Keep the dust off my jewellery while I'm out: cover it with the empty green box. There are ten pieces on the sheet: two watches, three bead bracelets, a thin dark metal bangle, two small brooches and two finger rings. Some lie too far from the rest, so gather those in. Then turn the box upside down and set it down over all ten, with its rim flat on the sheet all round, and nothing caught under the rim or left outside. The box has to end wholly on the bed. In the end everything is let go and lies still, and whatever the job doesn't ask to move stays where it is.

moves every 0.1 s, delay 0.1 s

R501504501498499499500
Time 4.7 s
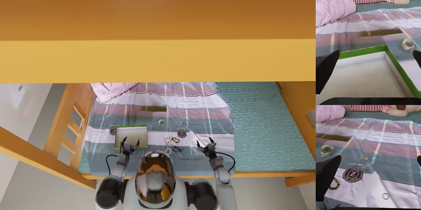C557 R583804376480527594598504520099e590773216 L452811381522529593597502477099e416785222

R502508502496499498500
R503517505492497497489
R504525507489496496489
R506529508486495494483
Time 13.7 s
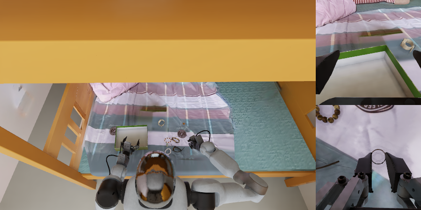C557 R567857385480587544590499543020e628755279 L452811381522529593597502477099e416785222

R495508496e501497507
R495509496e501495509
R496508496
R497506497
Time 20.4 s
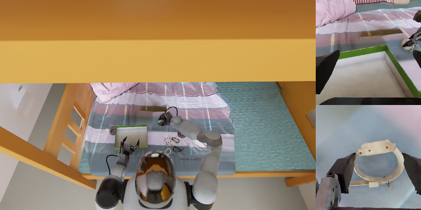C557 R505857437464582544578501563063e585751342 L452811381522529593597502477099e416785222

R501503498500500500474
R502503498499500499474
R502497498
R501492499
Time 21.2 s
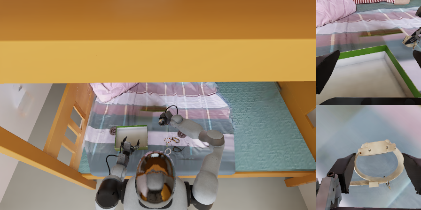C557 R506852437465583543578500563062e587748342 L452811381522529593597502477099e416785222

R498497500e500494502
R500498502
R499498502
R498498501
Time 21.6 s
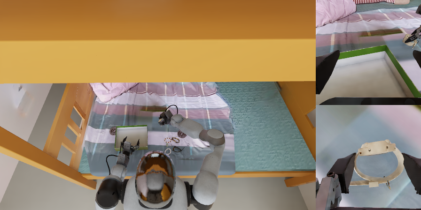C557 R505850437465583543578500563062e588747343 L452811381522529593597502477099e416785222

R498498501
R499498501
R499499501
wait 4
R506500496500501500490
R511499491
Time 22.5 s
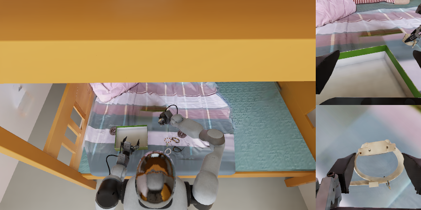C557 R505850437465583543578500563062e589746342 L452811381522529593597502477099e416785222

R520500483500502500490
R524500477500503501490
R521501478
R520501478500502500490e522491487
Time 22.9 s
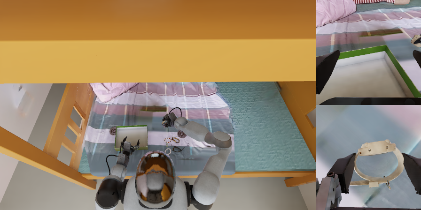C557 R514850431466583545580500560062e597745337 L452811381522529593597502477099e416785222

R523500476e523489485
R527502472499502499490
R518501482
R515501482500501501490
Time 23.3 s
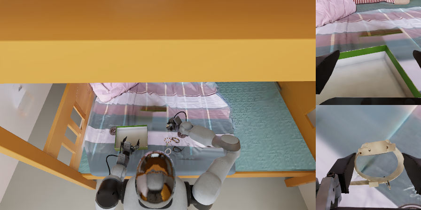C557 R524850423468583546582500557062e607742331 L452811381522529593597502477099e416785222

R521501477500502501490
R530504473
R517502481499501499490
R517501482500502500490
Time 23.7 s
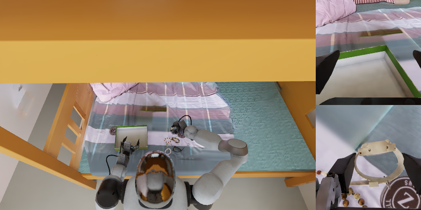C557 R533849415469583547584500555062e614740324 L452811381522529593597502477099e416785222

R521501477
R530504473499502499490
R517503481
R516502482500502500490
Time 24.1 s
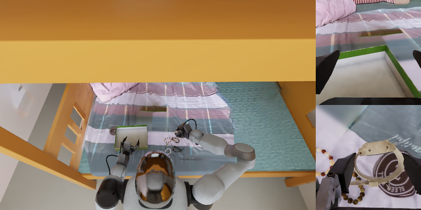C557 R542850408470583548585500552062e621738316 L452811381522529593597502477099e416785222

R521502479
R524506477499502499490
R515504482
R509507488499501500490
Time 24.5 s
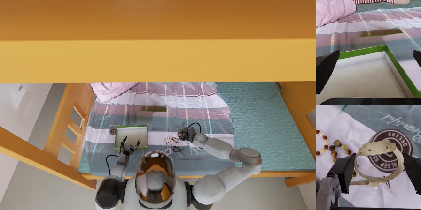C557 R550850401472583549587500550062e625736310 L452811381522529593597502477099e416785222

R509511490
R508513491
R508511493
R506509494
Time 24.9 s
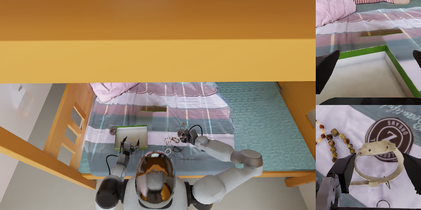C557 R553853398472583549587501549062e626736307 L452811381522529593597502477099e416785222

R506508495
R506508495500501500490
R506508495
R506508494
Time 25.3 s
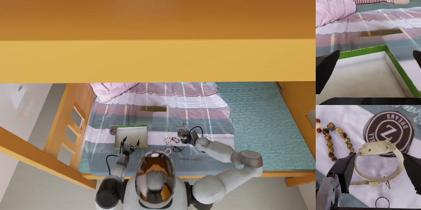C557 R554855397472582549587501549062e626737307 L452811381522529593597502477099e416785222

R505505496500500499514
R503503497500500499513
R502502498499500499510
R501502498
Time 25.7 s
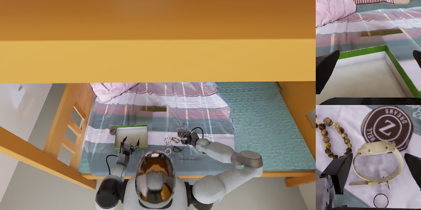C557 R556857396472582549588500548072e626737306 L452811381522529593597502477099e416785222

R501501498e501504496
Re501504496
hold
hold
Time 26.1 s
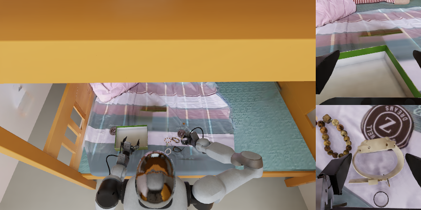C557 R556857396473583549588500548073e626738306 L452811381522529593597502477099e416785222

hold
hold
hold
hold
hold
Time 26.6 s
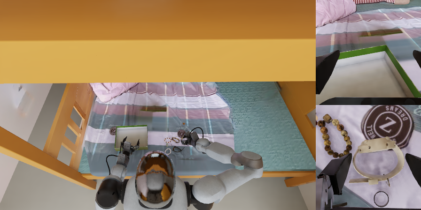C557 R556857396473583549588500548073e627738305 L452811381522529593597502477099e416785222

R500495500
R500490500
R500480505
R500474508
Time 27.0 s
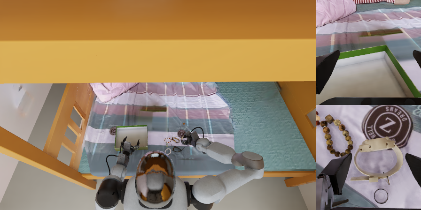C557 R556855395473583548587500549073e627737305 L452811381522529593597502477099e416785222

R502474519500501500493
R503478527499502500493
R506485536499502499486
R507493539499502499489
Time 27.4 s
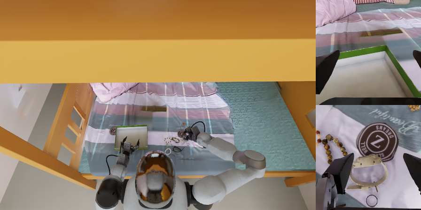C557 R557846402474584547588501547066e627734306 L452811381522529593597502477099e416785222

R508498534499502499493
R509500534498503498489
R508502533498503498491
R506501532499502499494
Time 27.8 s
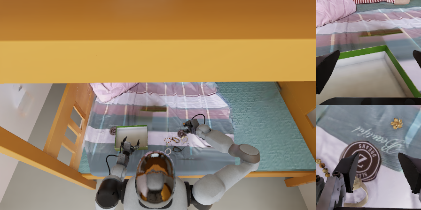C557 R559846415477586545589501545053e622735314 L452811381522529593597502477099e416785222

R507501520
R506503516500501499494
R504506514500501499494
R502507513
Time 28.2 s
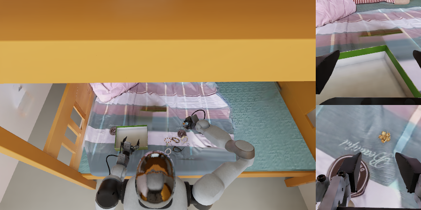C557 R561847424478587545590500544046e618736320 L452811381522529593597502477099e416785222

R503507510e492495512
R503505508e493493512
R504504507
R503504507
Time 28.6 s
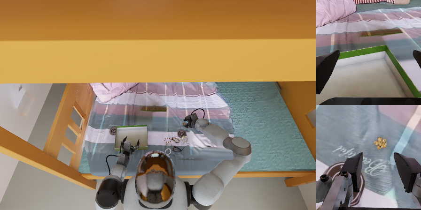C557 R561849427478587545590500543044e615735324 L452811381522529593597502477099e416785222

R502504507
R502505506499500500500
R502504503
R502502501e497496504
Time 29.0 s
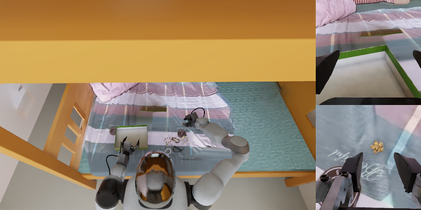C557 R562850430478587544590501543044e614736326 L452811381522529593597502477099e416785222

R501502500e498496503
hold
hold
hold
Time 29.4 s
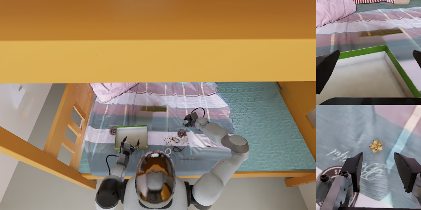C557 R562851430479587544590500543044e613735327 L452811381522529593597502477099e416785222

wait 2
R499505503
R498511506
R496520507500501499500
R497525508
R497519506
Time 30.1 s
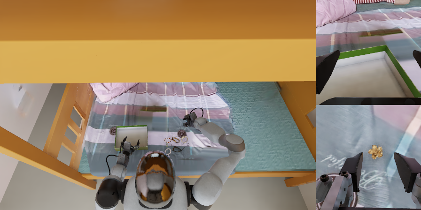C557 R560856433479587544590500543044e609738330 L452811381522529593597502477099e416785222

R501512504
R502506503
R500505501
R500503500500500500460
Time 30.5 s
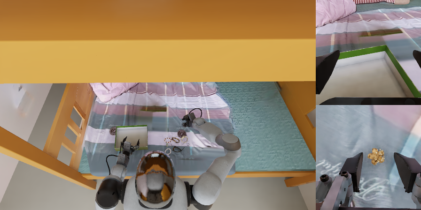C557 R560860435480587544591500542044e606741332 L452811381522529593597502477099e416785222

R500502499500500500460e498497503
R500501499500500500468e498496503
R500501499499499499480
R500501499499500500480
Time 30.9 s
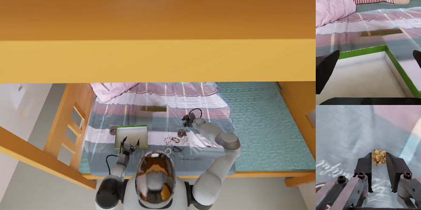C557 R560860435480587544590500543020e605740333 L452811381522529593597502477099e416785222

R500500500500500500480
R500492500
R500483499
R500470501
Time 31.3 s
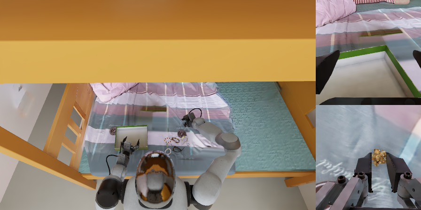C557 R560859434480587544590499543020e606739333 L452811381522529593597502477099e416785222

R499462501
R498473502
R497490502
R498500499
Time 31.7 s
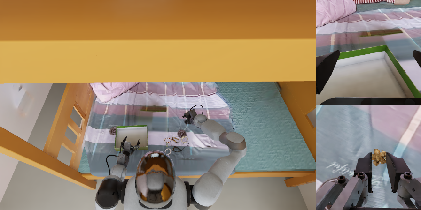C557 R560848435480587545590499543020e610733331 L452811381522529593597502477099e416785222

hold
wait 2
R500500493
R501500487
R501499475
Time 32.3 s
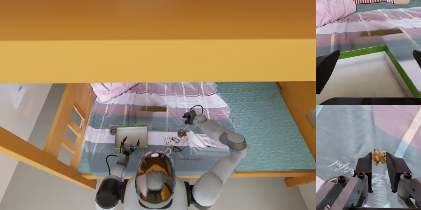C557 R560848433480587544590499543020e611733330 L452811381522529593597502477099e416785222

R501498466
R498499471
R497499471
R498498468
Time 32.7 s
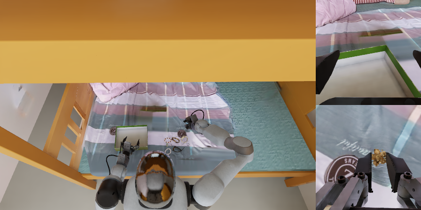C557 R561847422480587544591499542020e617731323 L452811381522529593597502477099e416785222

R500499462
R498499477
R498499476
R500498470e511492483
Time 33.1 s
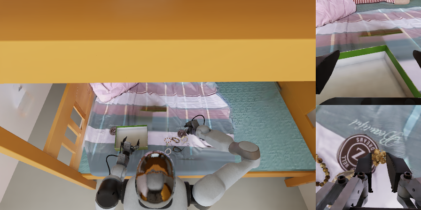C557 R561847411480587544590499543020e623730315 L452811381522529593597502477099e416785222

R501499462e513492478
R498499476
R498499477
R500498470
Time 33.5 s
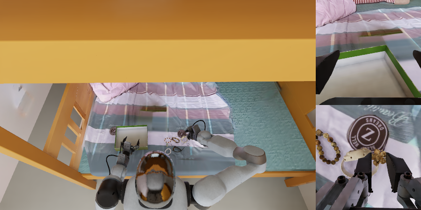C557 R562846400480587544590499543020e627727309 L452811381522529593597502477099e416785222

R501500461
R498500475
R498500476
R501499470
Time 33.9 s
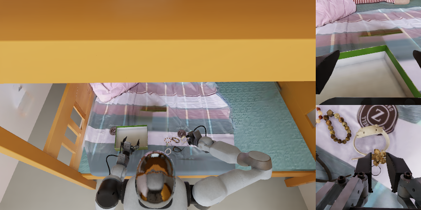C557 R562846388480587544590499543020e631726301 L452811381522529593597502477099e416785222

R501502462
R499509465
R498514471
R500514478
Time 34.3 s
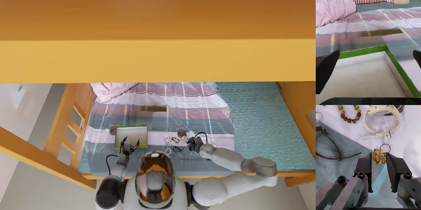C557 R563847376480587545590499543020e633726294 L452811381522529593597502477099e416785222

R500515489
R501516496
R502516498e498510502
R502513498e499509501
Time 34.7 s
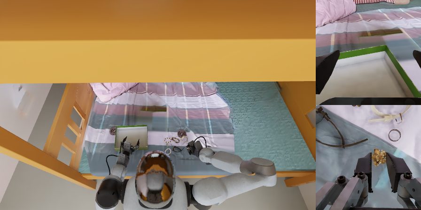C557 R562854371479587544590500543020e633727294 L452811381522529593597502477099e416785222

R501510500
R500507501
R501508500
R500508500
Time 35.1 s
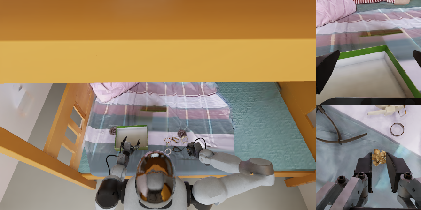C557 R563857371479587544590500543020e632730295 L452811381522529593597502477099e416785222

R501508499
R501506499
R501504499500500500514
R501502500500500500513
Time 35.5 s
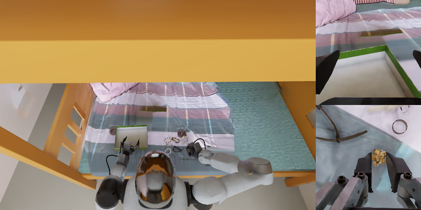C557 R563860371479587544590500543021e632731296 L452811381522529593597502477099e416785222

R501501500500500500511
hold
hold
hold
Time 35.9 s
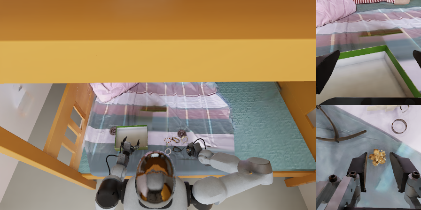C557 R563860371480587544590500543032e632731296 L452811381522529593597502477099e416785222

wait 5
R500494500
R500489500
R498477500
R496468500500499500500
R484467499502495501500
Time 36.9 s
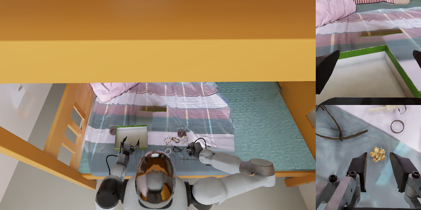C557 R563855370480588543590499543032e633729293 L452811381522529593597502477099e416785222

R474470496502492502500
R467483491501490503511
R465491492502489503511
R467496490502489502507
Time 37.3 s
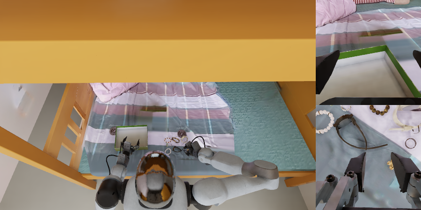C557 R553846367473586542584500554038e634726291 L452811381522529593597502477099e416785222

R466498488501489502509e497510506
R465500487501489502508e497511507
R465498489502489502505
R465498489502489502508
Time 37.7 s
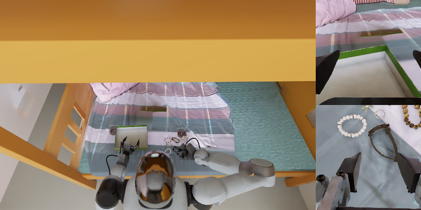C557 R539845362464585539574501567049e632730295 L452811381522529593597502477099e416785222

R464499489501488503507
R465500487501488502505
R467500489501489502509
R466500488501489502508
